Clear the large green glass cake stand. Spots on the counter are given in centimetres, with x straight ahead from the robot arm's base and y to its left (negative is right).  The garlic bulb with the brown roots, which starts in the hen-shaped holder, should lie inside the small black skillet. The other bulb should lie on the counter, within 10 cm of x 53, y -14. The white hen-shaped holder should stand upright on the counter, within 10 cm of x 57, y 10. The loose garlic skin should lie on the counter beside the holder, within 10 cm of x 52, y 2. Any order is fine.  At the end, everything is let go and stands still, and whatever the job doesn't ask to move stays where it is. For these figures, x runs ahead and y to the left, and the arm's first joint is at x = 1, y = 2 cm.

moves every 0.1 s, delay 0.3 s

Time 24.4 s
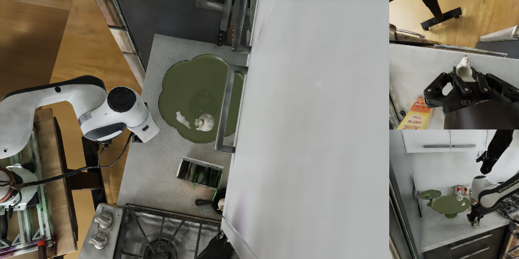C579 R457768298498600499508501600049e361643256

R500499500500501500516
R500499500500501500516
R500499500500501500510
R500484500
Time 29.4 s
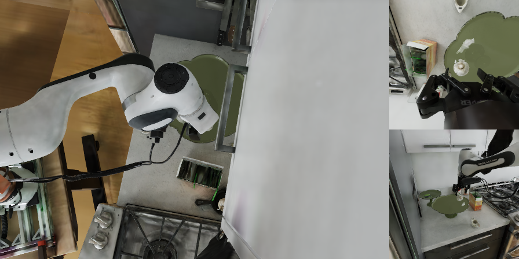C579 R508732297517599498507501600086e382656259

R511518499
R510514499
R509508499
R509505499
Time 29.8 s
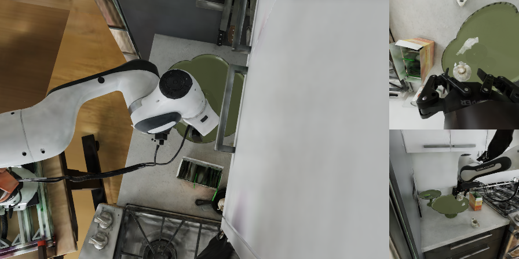C579 R509739297517599498506501600086e384658259

R509503499501500498460
R509503499501500498460
R509503499501500498460
R508503499501500498460
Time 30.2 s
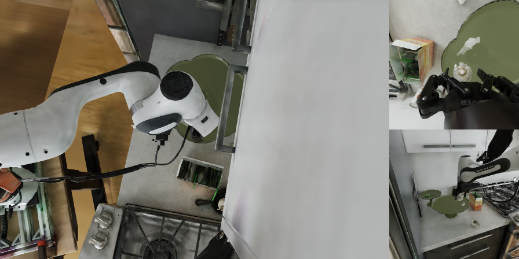C579 R509741297517599498506501600085e384658259

R508503500501500498460
R508503500500500498460
R506503500500500498460
R505503500500500499460
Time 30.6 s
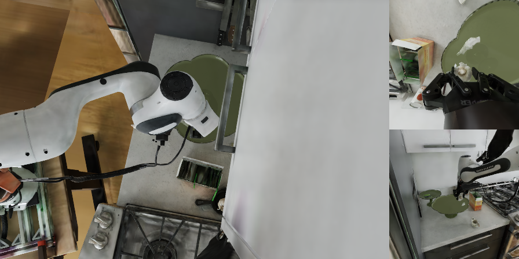C579 R510741297517599499506500600058e384658259

R503503500
R502503500
R501503500
R501503500
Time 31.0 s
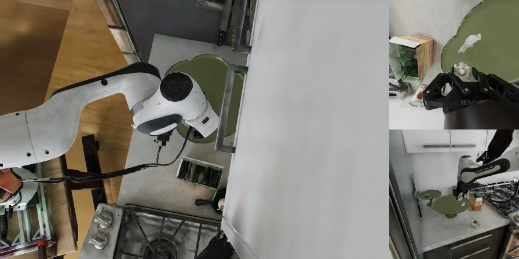C579 R511741297519598499506500600058e384658259

R498489500
R494476501
R487458496
R478442491
R461446473
R447456457
R434475442500499503490
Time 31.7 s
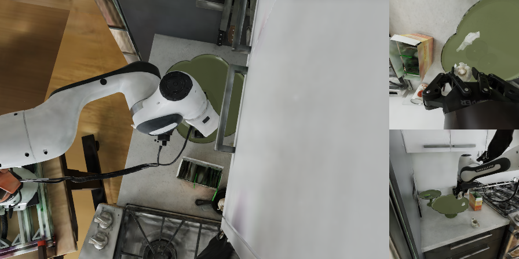C579 R512737297520598499506500600058e383657259

R424491433501500504490
R420498430502500503490
R419501430
R419505433503500500490
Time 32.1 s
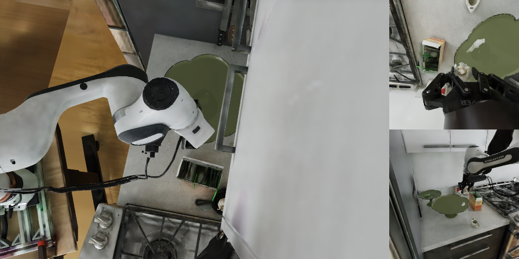C579 R505726285520598497506502600058e374650255

R420508435503500499490
R424521441503500499490
R429533446503500499490
R441551460504500499490
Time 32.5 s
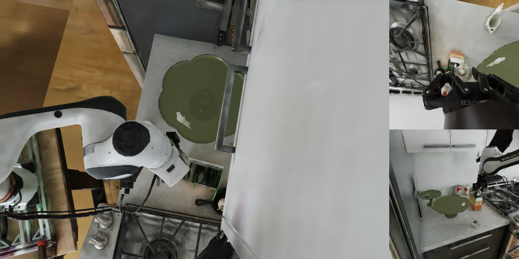C579 R488728261518598496506503600058e358641249

R452565472504500499490
R466567488504500499490
R477564498503500499490
R486550503503500499490
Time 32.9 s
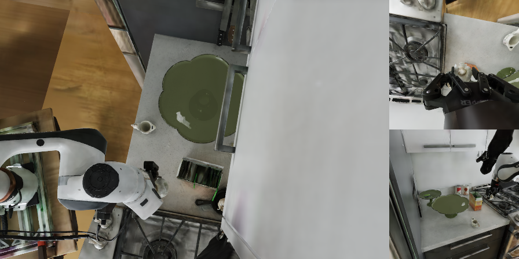C579 R473740243518598496506503600058e347638246

R492540504503501499490
R495527504503501499490
R496519503
R496512503
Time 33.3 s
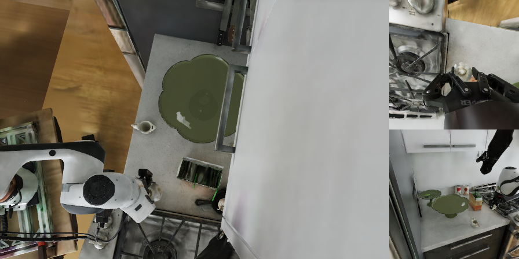C579 R467760240518598497505502600058e350639246

R495508503
R495503503
R495499503
R494497503
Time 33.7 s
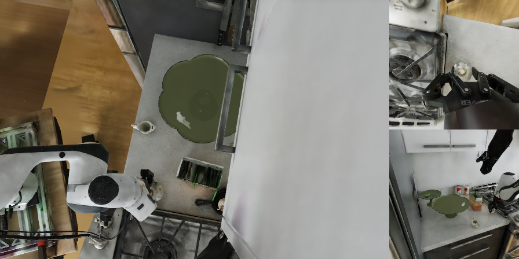C579 R467767241518598497505502600058e355640245

R494497503
R494497503
R494497503
R494497503
R494497502
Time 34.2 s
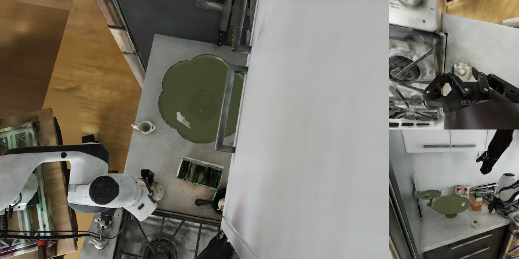C579 R467768241519598497505502600058e356640245

R494497502
R496497501
R498497501
R500497501
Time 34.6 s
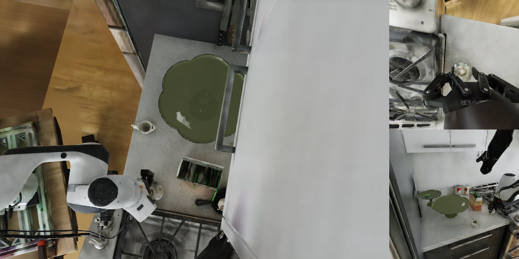C579 R467768241519598499506500600058e355640245

R501498501
hold
hold
hold
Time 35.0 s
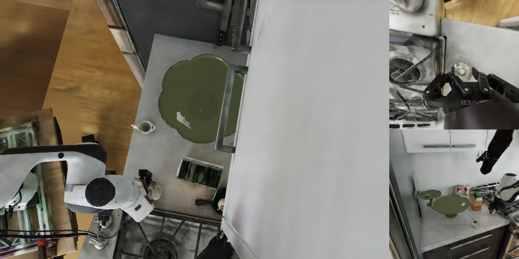C579 R466768241519598499506500600058e354640245

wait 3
R501500500500500500516
R501500500500500500516
R500500500500500500516
R500500500500500500510
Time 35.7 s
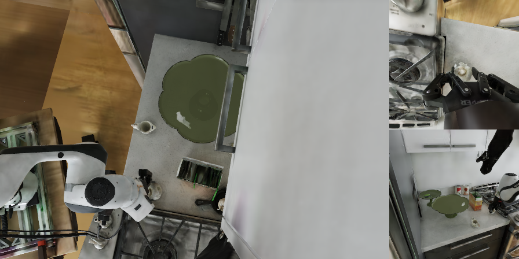C579 R466768241519598499506500600058e354640245

R498487500
R495474500
R498461510500504502500
R501452519501508503500
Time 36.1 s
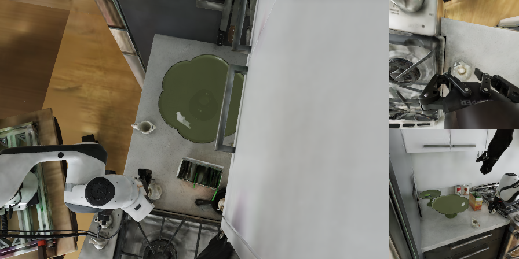C579 R466767241519598499506500600074e353639246

R511449537502516505492
R520450550502523507492
R528456560501527508489
R534461562500529509495
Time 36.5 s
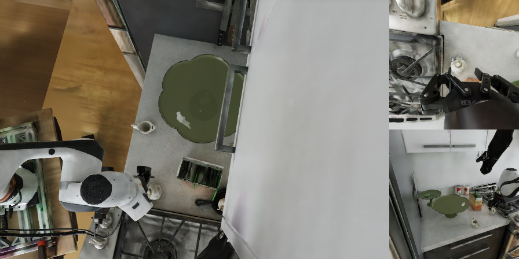C579 R466757245519598500509498600073e349638246

R539469562500529509490
R544476562500529509495
R548482562500529509491
R550485563499529509500
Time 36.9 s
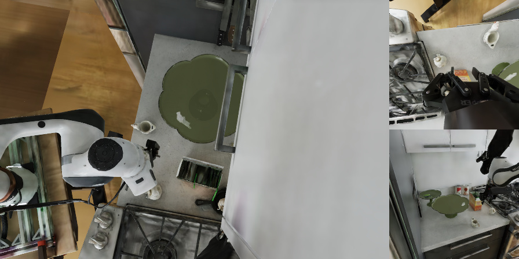C579 R471741265513599501533495594059e349638249

R549490559499527509492
R548493554499525508500
R541498539498520507500
R535501527497516505500
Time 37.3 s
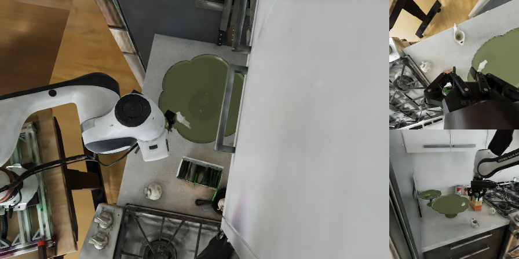C579 R480732287505600503557495582049e361643253

R526504512497511504500
R518505502496508502500
R513505495496506501500
R509504493496504501500
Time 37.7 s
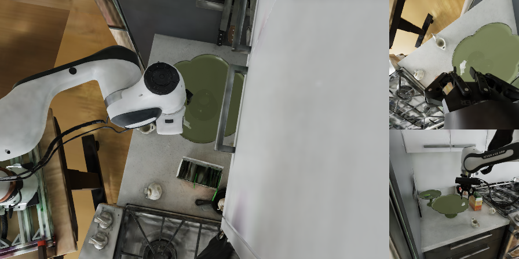C579 R488730301500600505570497572046e374650258

R507504492496504501500
R506505492496504501500
R505505494496503501500
R504505496
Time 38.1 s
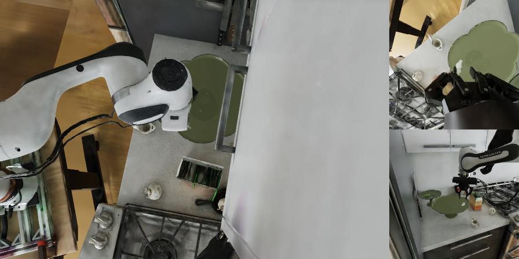C579 R491730303499600505572497570046e378653259

R502503499
hold
hold
R499498501
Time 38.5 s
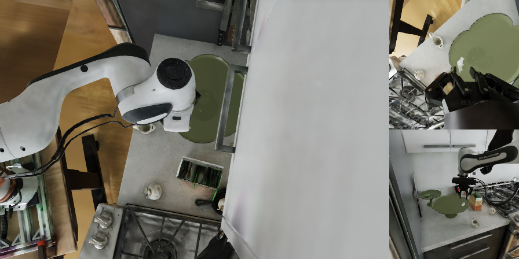C579 R492731301498600501574501568046e379654260

R499498500
hold
hold
hold
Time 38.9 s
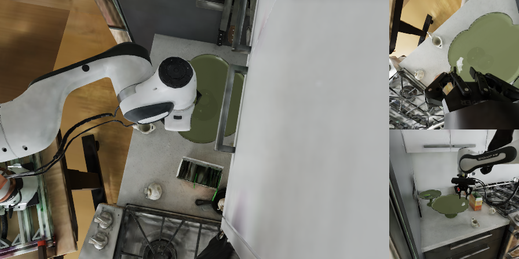C579 R493731301498600501574501567046e380655260

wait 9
R499509500
R500518500
R501525500501501500500
R504529501
R507529501
R508528501501501497500
R508525501501501497500
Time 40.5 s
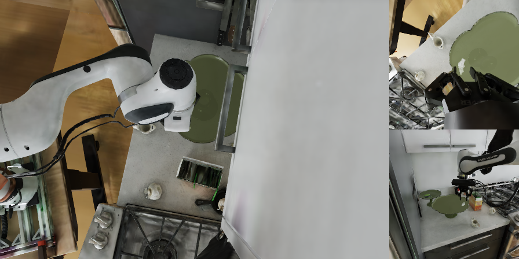C579 R491734301496600500574503568046e380655260

R507521500501501497500
R507516500501501497500
R507513499501501497500
R508508499501502497500
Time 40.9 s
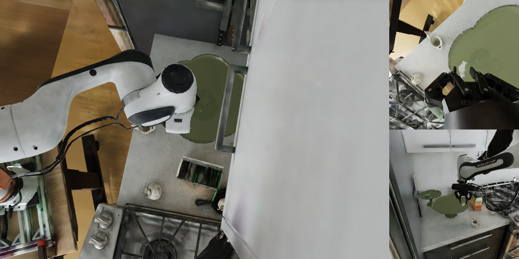C579 R491742301496600500573503568046e381656260

R507507499
R507506499501502498460
R507506499501501498460
R507506499501501498460
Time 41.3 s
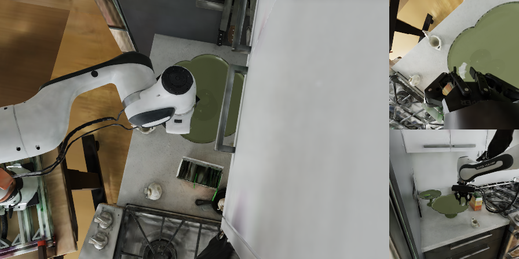C579 R491744301497600501573502568046e381656260

R507505499501501498466
R507505499501501498474
R506505499501501498474
R504505500501501499474
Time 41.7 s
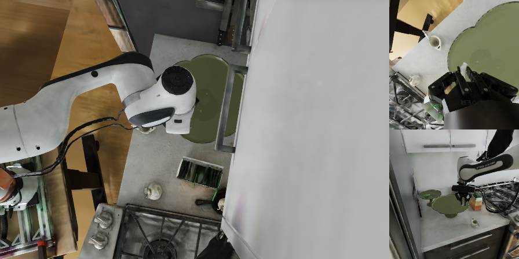C579 R491744301497600501574502568026e381656260

R502505500
R501504500
R501504500
R500504500
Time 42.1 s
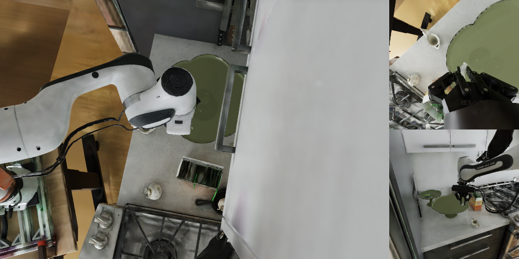C579 R493744301498600501574500567026e381656260

R500504500
R500492500
R499479500
R492470497
R485461493
R463464484
R444471475
R424485467
R413496463
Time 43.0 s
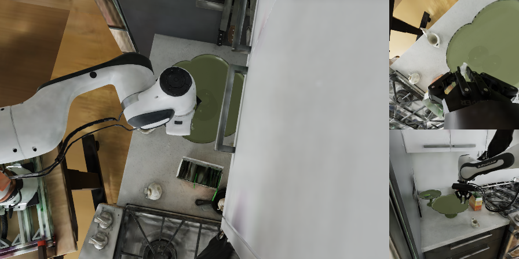C579 R493740300500600501575499567026e379654259

R415515464
R419531466
R430547472502498499490
R440557477502498499490
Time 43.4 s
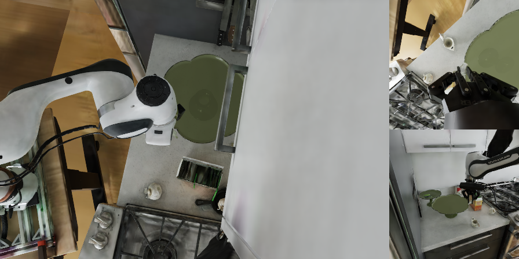C579 R478738291498600500575502566026e367646255

R454554484502498499490
R466547489502498500490
R480534494502498499490
R490524498502498499490
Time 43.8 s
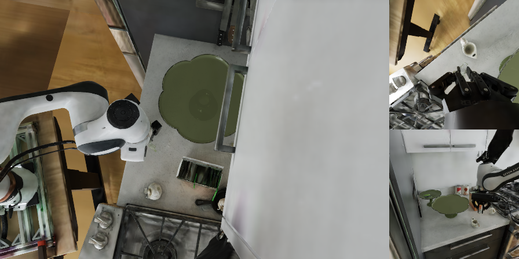C579 R461754282498600499575502566026e355640252

R497516500502498499490
R500512501502498500490
R502508501
R503506501
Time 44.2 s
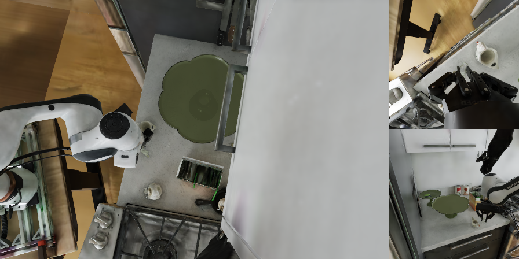C579 R454767280498600500575501566026e355640252

R503502502
R503498502
R502497502
R502497502
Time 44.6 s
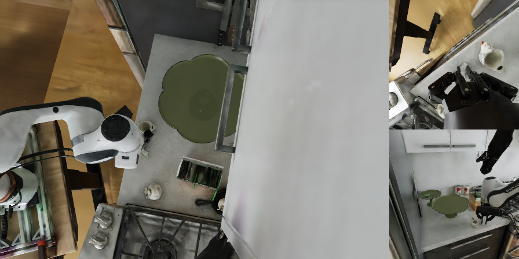C579 R453771280498600500576501566026e357641253

R502497502
R502497502
R502497502
R502497501
R502497501
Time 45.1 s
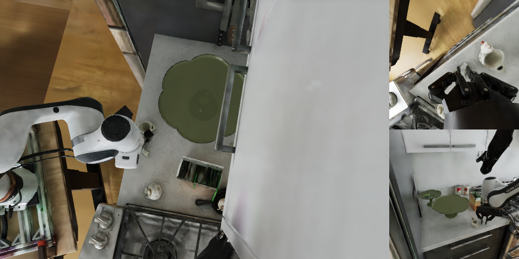C579 R453772280499600500575501566026e357641253

R502497501
R502498501
R501498501
hold
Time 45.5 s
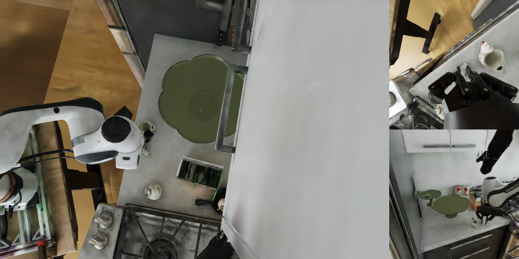C579 R453771280498600501574500567026e357641253

hold
hold
hold
R498500500500500500516
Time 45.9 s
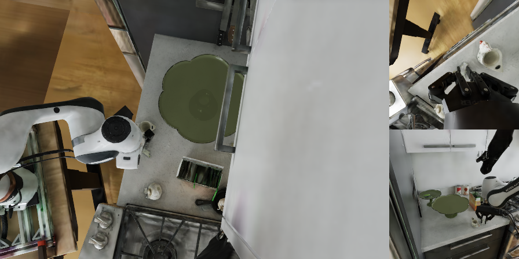C579 R454771280499600502574500567026e357641253

R498500500500500500516
R498500500500500500516
R498500500500500500509
R498488500
R498477500
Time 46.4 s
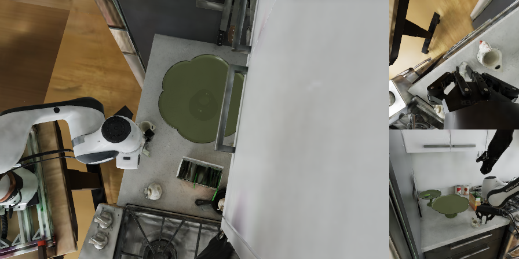C579 R454771280499600502574500567037e357641253

R498457500
R498440500
R497433500
R496433499
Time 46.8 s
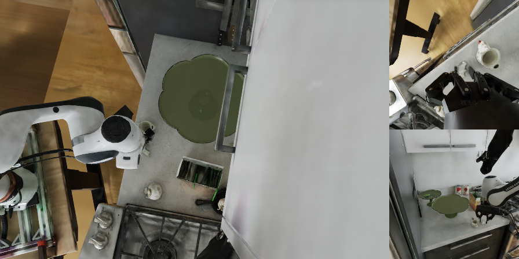C579 R455769280499600502574500567041e355640252

R495447498
R495461498
R496478498
R497490498
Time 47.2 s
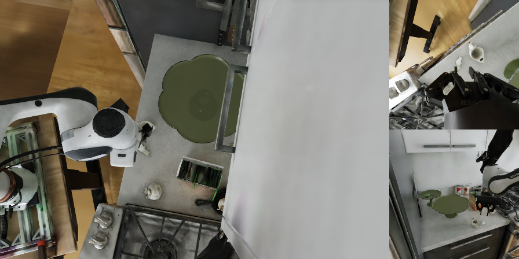C579 R455751280499600502574499567041e348638251

R498496498
R498498498
R498498498
R499498498
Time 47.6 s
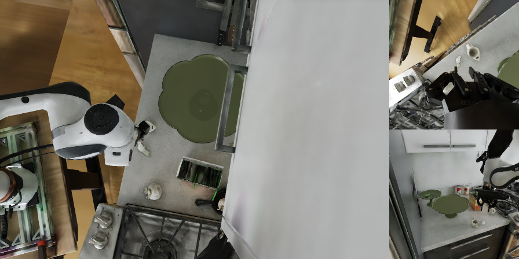C579 R454744280500600502574499567041e344637250

R499498498
R500498499
hold
hold
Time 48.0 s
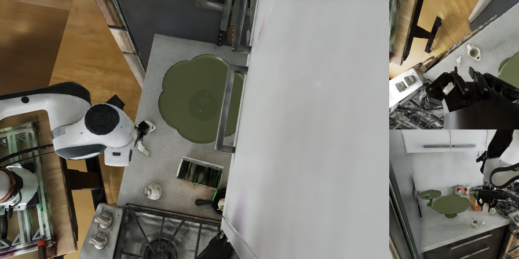C579 R454744280499600502574500567041e344637250

hold
hold
hold
hold
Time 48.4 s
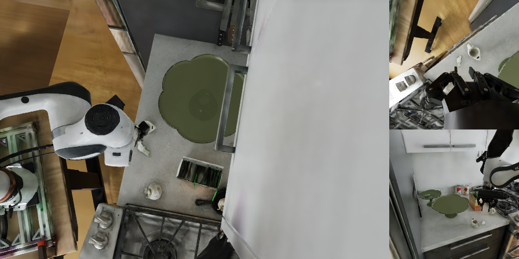C579 R454743280499600502574500567041e344637250

hold
hold
hold
hold
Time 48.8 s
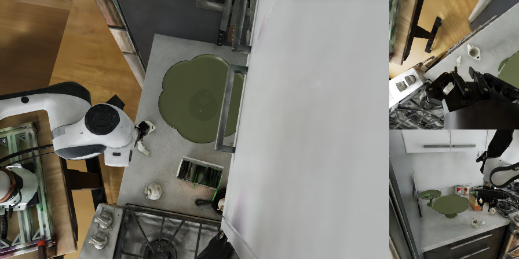C579 R454743280499600502574500567041e344637250

hold
hold
hold
hold
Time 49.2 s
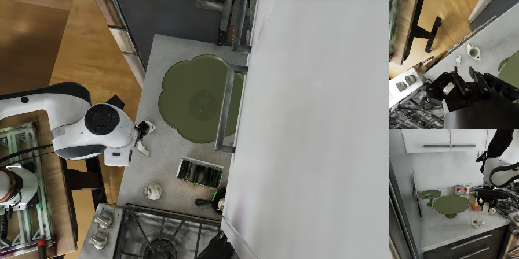C579 R454743280499600502574500567041e344637250

hold
hold
hold
hold
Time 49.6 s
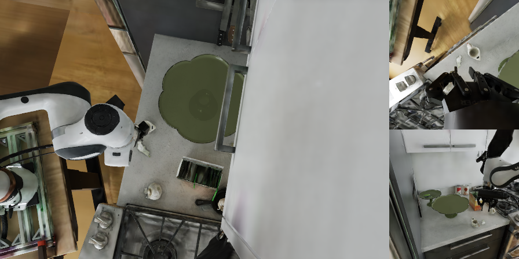C579 R454743280499600502574500567041e344637250

done
